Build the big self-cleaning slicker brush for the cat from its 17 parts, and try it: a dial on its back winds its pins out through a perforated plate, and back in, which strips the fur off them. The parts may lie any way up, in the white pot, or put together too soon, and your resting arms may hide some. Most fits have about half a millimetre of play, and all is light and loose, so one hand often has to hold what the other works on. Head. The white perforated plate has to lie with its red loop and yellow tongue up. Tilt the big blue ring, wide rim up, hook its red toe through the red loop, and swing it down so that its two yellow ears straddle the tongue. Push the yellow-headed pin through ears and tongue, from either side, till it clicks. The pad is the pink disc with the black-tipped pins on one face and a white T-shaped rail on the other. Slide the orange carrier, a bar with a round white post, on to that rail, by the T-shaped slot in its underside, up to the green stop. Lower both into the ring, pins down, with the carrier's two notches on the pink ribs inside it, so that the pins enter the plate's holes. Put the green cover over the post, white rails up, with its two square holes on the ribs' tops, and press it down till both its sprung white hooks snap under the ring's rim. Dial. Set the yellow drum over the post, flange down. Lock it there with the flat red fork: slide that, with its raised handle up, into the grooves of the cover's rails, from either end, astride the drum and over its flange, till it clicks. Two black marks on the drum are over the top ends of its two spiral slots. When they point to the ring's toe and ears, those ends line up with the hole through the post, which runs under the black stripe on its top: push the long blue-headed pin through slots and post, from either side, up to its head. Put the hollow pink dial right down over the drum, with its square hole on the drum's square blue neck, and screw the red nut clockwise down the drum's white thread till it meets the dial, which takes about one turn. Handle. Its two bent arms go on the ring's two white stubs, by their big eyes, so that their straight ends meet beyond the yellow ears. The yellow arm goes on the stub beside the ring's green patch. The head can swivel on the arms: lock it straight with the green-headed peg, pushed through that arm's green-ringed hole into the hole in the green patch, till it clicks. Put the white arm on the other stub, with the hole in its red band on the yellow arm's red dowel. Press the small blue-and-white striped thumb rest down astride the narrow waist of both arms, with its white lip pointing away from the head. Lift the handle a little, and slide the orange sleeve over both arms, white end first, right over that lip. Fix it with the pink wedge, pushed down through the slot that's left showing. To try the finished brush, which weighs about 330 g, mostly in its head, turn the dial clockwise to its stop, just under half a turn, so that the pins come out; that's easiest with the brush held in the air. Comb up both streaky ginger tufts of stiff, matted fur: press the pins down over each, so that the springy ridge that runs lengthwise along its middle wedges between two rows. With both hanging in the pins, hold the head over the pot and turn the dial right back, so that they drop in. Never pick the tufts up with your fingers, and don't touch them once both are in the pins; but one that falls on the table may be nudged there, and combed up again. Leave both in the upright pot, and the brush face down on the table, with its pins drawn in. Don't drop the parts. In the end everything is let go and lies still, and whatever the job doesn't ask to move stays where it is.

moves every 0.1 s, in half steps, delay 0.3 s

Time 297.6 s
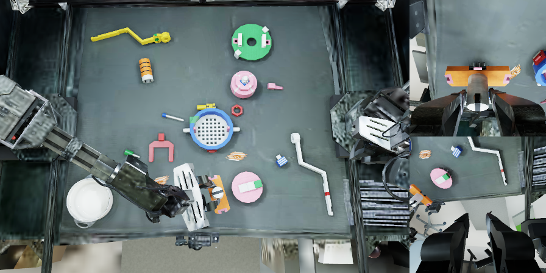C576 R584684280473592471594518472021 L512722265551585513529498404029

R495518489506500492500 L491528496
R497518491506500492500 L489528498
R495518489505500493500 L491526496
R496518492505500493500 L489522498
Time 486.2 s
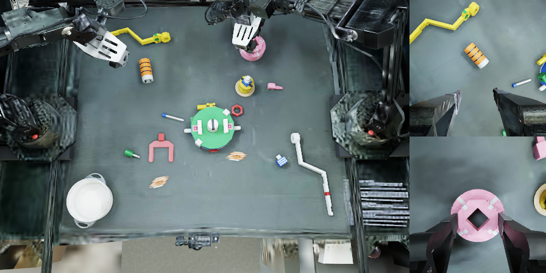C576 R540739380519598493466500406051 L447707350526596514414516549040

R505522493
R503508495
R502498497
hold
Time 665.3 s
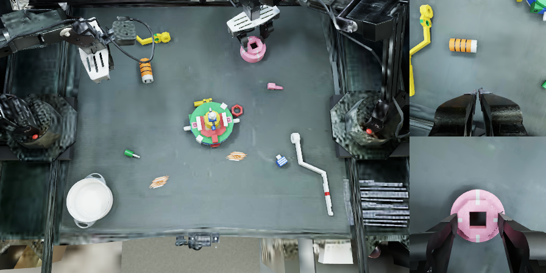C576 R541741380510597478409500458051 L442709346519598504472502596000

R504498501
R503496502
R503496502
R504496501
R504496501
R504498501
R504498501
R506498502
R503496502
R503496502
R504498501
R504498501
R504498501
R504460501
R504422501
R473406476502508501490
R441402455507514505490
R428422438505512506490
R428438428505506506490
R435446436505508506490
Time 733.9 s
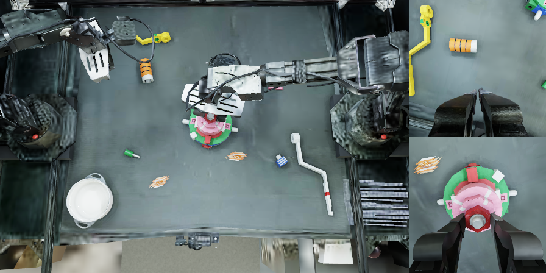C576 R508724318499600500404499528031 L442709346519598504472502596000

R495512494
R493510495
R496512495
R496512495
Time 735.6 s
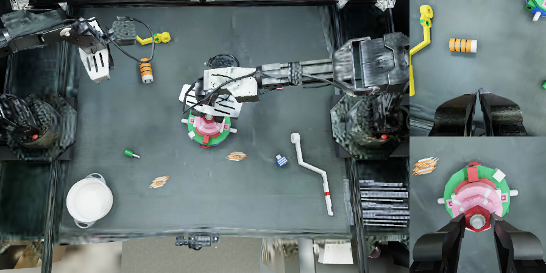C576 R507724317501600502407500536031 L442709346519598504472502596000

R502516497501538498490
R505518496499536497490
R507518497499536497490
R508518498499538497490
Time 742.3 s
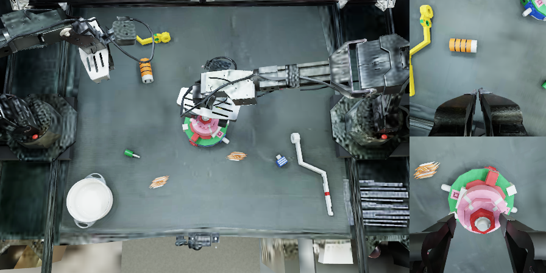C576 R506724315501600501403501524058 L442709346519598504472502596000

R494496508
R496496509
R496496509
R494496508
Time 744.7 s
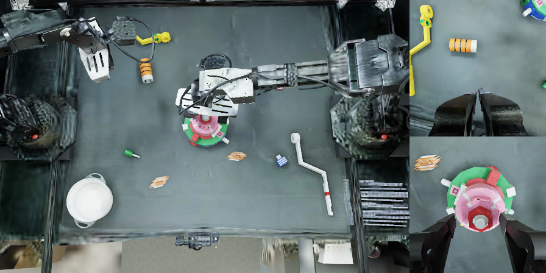C576 R505724316502600501402501519058 L442709346519598504472502596000

R493500507500486500500
R493500510500486500500
R495500507500492500500
R497498505
R498498503
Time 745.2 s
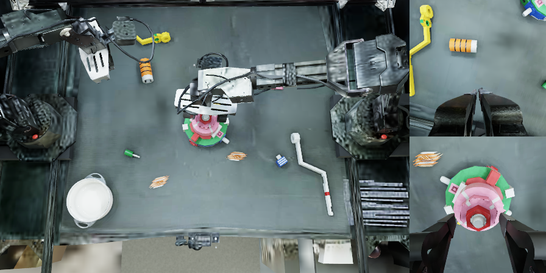C576 R504724317502600501401501512058 L442709346519598504472502596000

hold
hold
hold
hold
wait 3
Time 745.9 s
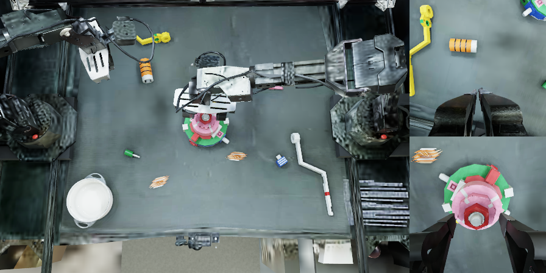C576 R504724318501600501401501511058 L442709346519598504472502596000

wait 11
R498498499502500501460
R500498500500498500460
R498500499500498500460
R501500498500500500470
R500498500500500500470
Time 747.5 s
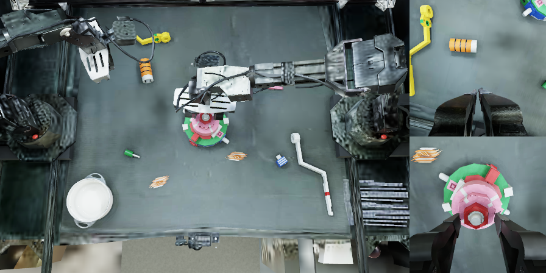C576 R504724318502600501401501511032 L442709346519598504472502596000

R500500500500500500470
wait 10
R500500500500516500490
R500502500500530500490
R501506498500538500490
R500510500500540500490
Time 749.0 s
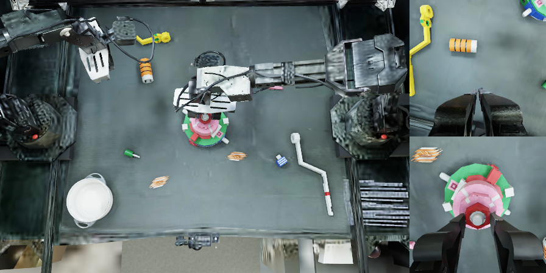C576 R504724318502600501401501513031 L442709346519598504472502596000

R504512498500540500490
R507516500499542497490
R508514498499542497490
R510514500499542497490
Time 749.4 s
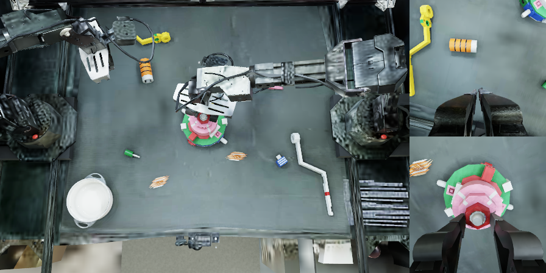C576 R503724318500600501407500537031 L442709346519598504472502596000

R511512498499540497490
R511512498501540496490
R511510498499542494490
R513512499499542494490
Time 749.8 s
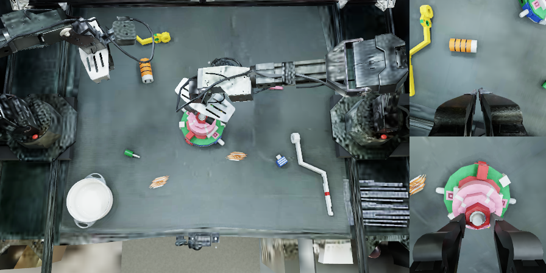C576 R502724318500600501420499560031 L442709346519598504472502596000

R512512496499526494490
R511510498499510494490
R512512496
R512512496
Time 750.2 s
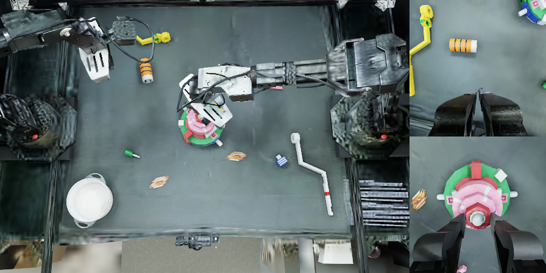C576 R502724318500600501436500577031 L442709346519598504472502596000

R500500500500500500490
R500500500
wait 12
R502502501
R504508501499500497490
R506512499
R507514497501498496490
R507514497
R506514499
R507516500501514496490
R506514499501528496490
R507514500501536496490
R506514499501536496490
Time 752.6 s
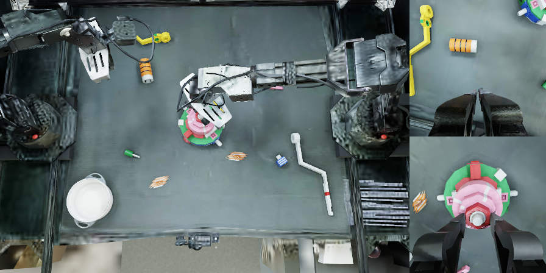C576 R502724318500600501438500579031 L442709346519598504472502596000

R507514497499536497490
R507514497499538497490
R508514496499538497490
R508512496499538497490
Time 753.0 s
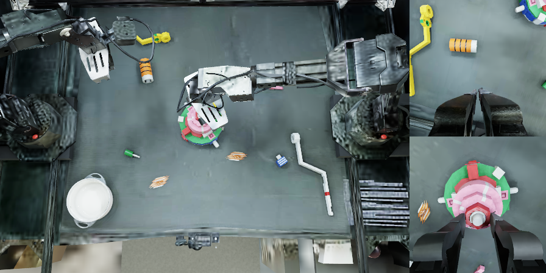C576 R502724318500600501458500591031 L442709346519598504472502596000

R506514495499522497490
R507514493498508496490
R508514491
R507514493
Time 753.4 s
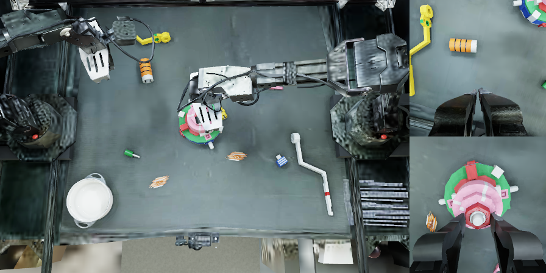C576 R502724318500600500479500598031 L442709346519598504472502596000

R509514494
R507514493
R507514493
R509514494
R503504495499500497537
R499494497499500502537
R499494497499500502531
R499496497499500502511
R502496497500484500500
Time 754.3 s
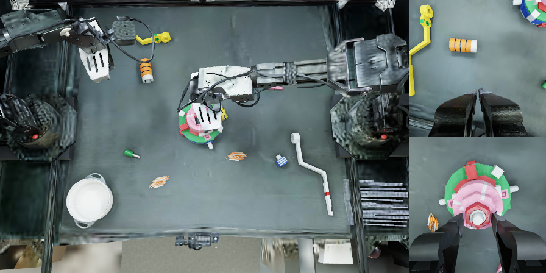C576 R502724318500600500480500598056 L442709346519598504472502596000

R501498498500470500500
R499498497498460499500
R502500497499458497500
R499496497499456497500
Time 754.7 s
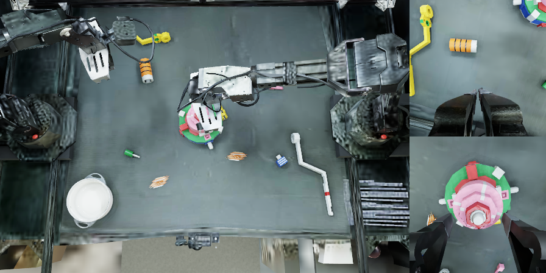C576 R502724318500600500472500596066 L442709346519598504472502596000

R498498499498458499500
R498500499498458499500
R499502502498458499500
R498502503499474497500
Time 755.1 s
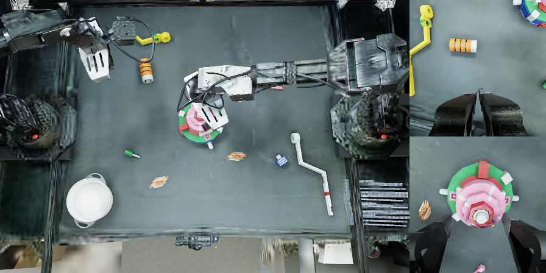C576 R502723318501600500447500585066 L442709346519598504472502596000

R496502502500488500500
R496504502
R497504501
R499504502
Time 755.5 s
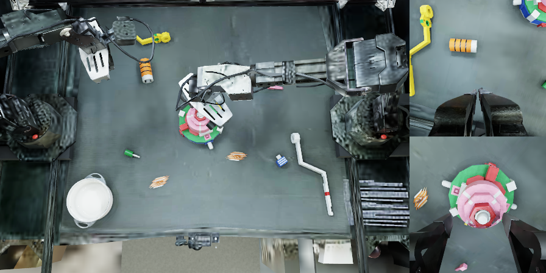C576 R502723318501600500433501574066 L442709346519598504472502596000

R499504502
R499504502
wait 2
R499504502
R501504503
hold
R500504500
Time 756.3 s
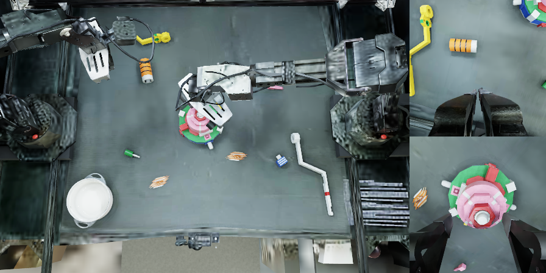C576 R502723318501600500432501573066 L442709346519598504472502596000

hold
hold
R501504503
hold
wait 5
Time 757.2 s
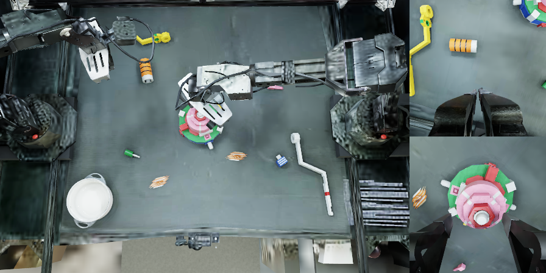C576 R502724318501600500432501573066 L442709346519598504472502596000

R499502502
R496504502501498498500
R497506505501496498500
R497504505
R499506504
R498510503
R499510502
R500514500
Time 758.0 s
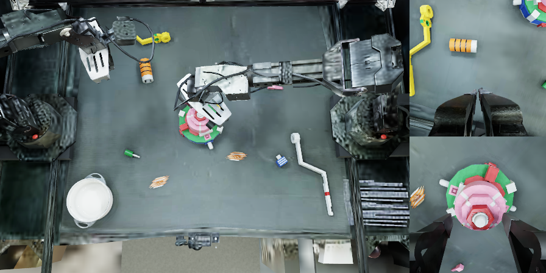C576 R502725319502600500431501572066 L442709346519598504472502596000

R503518502
R506516502
R508512503
R507508500
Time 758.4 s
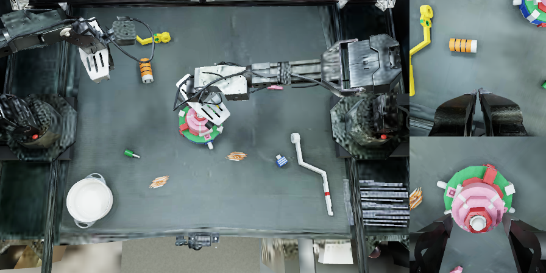C576 R501726319501600500431501572066 L442709346519598504472502596000

R506506502
R506506499
R506504502
R504502501
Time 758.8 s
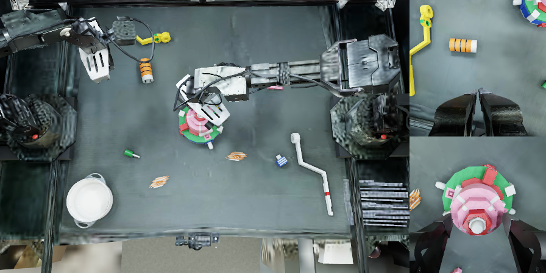C576 R501727319501600500431501572066 L442709346519598504472502596000

R506504499
R507504500
R506504502
R506504499
R506504502
R506506499
R506504499
R507506500
R506504502
R506504502
R507504500
R506504502
R506506502
R504504501
R506506499
R506504499
R506504499
R506506502
R504502501
R506504499
R504504501
R506504499499498497460
R504502498499498497460
R504502501499500497460
R502500501500500500460
R503502502499500497460
R502502501501500498460
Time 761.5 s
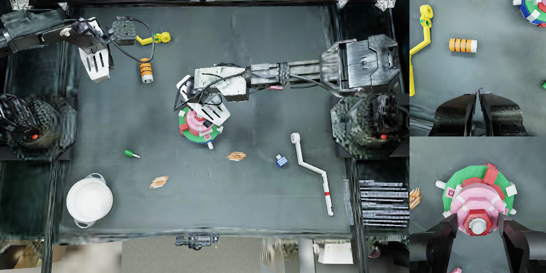C576 R501727319502600500430501572051 L442709346519598504472502596000

R503504499
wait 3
R502502501500484500490
R502500501498468499490
R501500498498458499490
R500500500500458500490
